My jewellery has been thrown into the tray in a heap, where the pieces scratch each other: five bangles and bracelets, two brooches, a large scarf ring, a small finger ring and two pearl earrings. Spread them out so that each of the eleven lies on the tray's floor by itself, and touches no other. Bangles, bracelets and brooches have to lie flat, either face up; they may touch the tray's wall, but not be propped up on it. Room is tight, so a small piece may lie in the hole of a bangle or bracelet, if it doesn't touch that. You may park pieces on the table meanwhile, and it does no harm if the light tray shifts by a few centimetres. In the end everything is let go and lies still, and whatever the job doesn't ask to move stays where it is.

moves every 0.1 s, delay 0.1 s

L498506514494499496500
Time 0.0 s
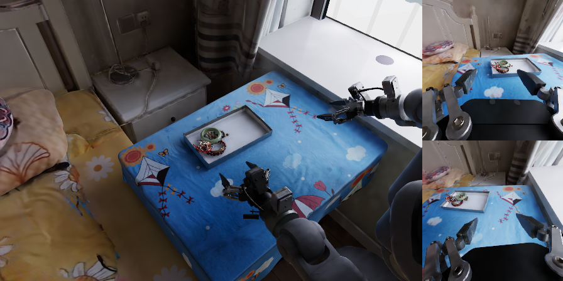C548 R593682451439558554566500575089e728644396 L512684393456527585589500546088e588662249

L497511528488499493500
L498499528493500495500
L498499528492499495500e468523534
L497509531488498493500e411510526
L498501529492500496500
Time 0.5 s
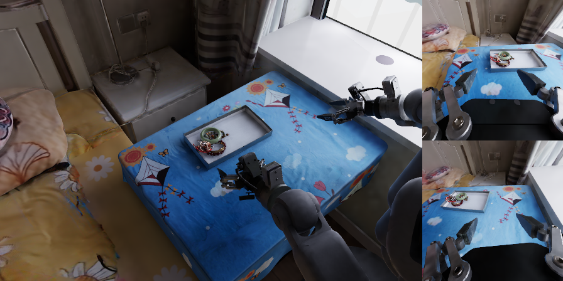C548 R593682451439558554566500575089e728644396 L511690403457547577587497549088e575670261

L497506527489501497500
L499512532487500493500e382469544
L495507526489501497500e411472541
L492507527488500497500e431473551
L496511532486499493500
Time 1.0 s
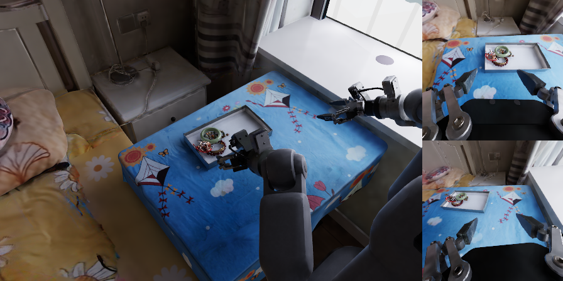C548 R593682451439558554566500575089e728644396 L511694415463565567586497551088e529662277

L492503527491499497500
L492505527491499497500e467476548
L496513529486499493500e464467558
L490504526490499497500
L489504525491499497500
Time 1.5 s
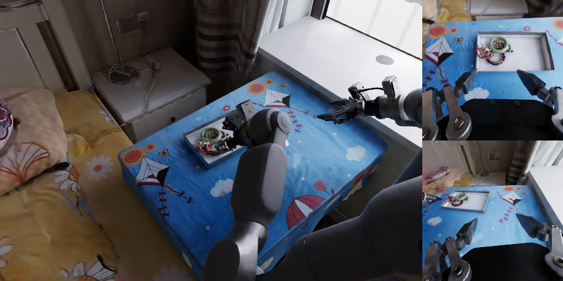C548 R593682451439558554566500575089e728644396 L510699429471581551585498552088e510651303

L496512522489499494500e484471545
L491506525490498496500e484467545
L489503514494498499500
L493504511495499498500
L497506510494499497500e494481522
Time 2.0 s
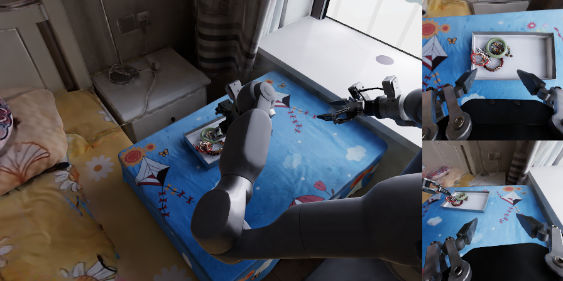C548 R593682451439558554566500575089e728644396 L509702438477589538584499554088e504640322

L496503513495499498500e494478523
L495502510496499499500
L496503508497499499500
L498504507497500499500e496481514
L498503506496500498500e494476515
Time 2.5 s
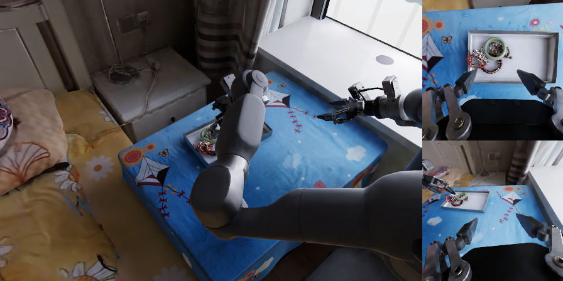C548 R593682451439558554566500575089e728644396 L508704442481593532584499555088e503634331

L495501507496500499500
L496501506
L498502503e497488506
Le496488503
L497499500
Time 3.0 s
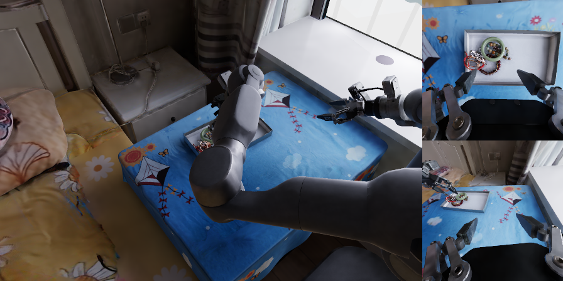C548 R593682451439558554566500575089e728644396 L508705445483594528584499555088e502627336

L498501499
hold
hold
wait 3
L488507504500501500460
L477512507500503500460
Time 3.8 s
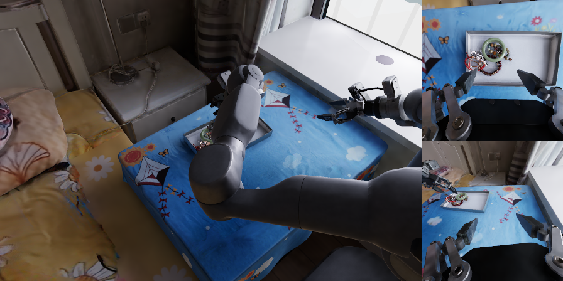C548 R593682451439558554566500575089e728644396 L507705445483594528584499554084e501624336

L473514505499503500460e494471508
L480507502499502502466e495472508
L482504502499501502478
L487506503499502500488
L486507503
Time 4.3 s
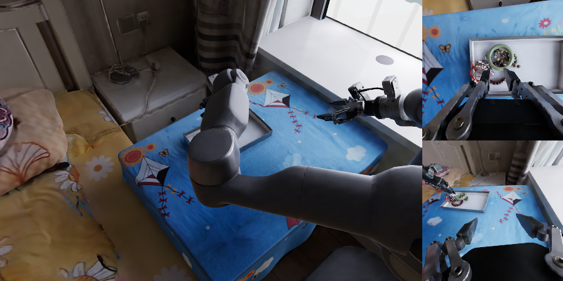C548 R593682451439558554566500575089e728644396 L498710448484595529586499551029e499616339

L487505503500501501500
L491504503e500484507
L493503502e500481508
L492501502499502501500
L492502502
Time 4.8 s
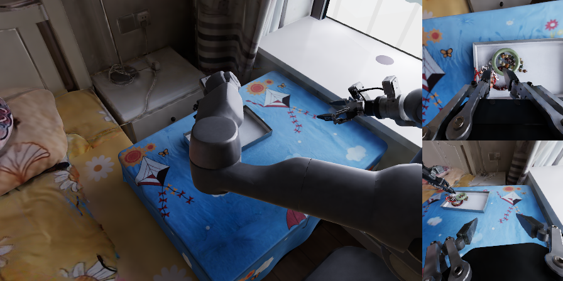C548 R593682451439558554566500575089e728644396 L494712449485595529587499549027e499611342

L493504502
L496503501e501483508
Le501482507
L497498500
hold
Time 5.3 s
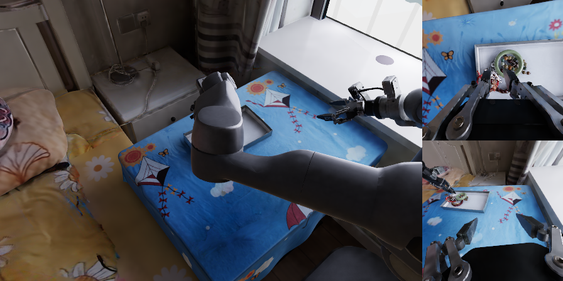C548 R593682451439558554566500575089e728644396 L491713449485595528587499549027e500606344

hold
hold
hold
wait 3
L499503501500502500492
L498505503500503501492
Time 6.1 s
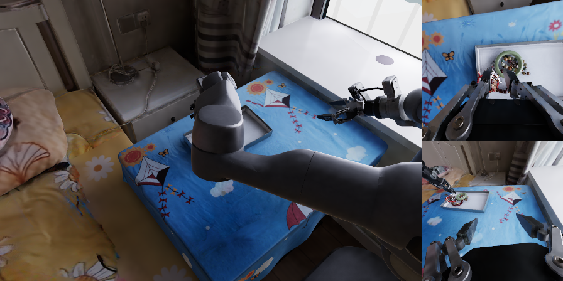C548 R593682451439558554566500575089e728644396 L491713450485595529588499548026e500606345

L496506503500502501494
L497507502e504488510
L496508501500502500500e505485511
L492505502500503502500
L493506501
